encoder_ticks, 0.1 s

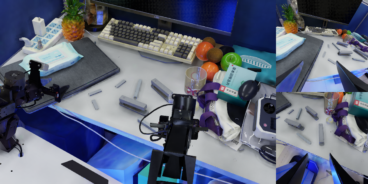R joints 22 61 33 -14 -4 -3, 290 -175 110, 63 33 -70, 44 -90 -2, 49. L joints -5 2 2 -13 3 -11, 238 271 118, 96 -15 -26, -9 -97 21, 88. Camera -461 -510 1024, 61 39 -69, 54 -84 0
2293,2745,2421,1889,1998,2012,49,1987,2070,2069,1903,2087,1925,88

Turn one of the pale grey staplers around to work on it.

2309,2887,2560,1775,2015,2012,48,1987,2070,2069,1903,2087,1925,88
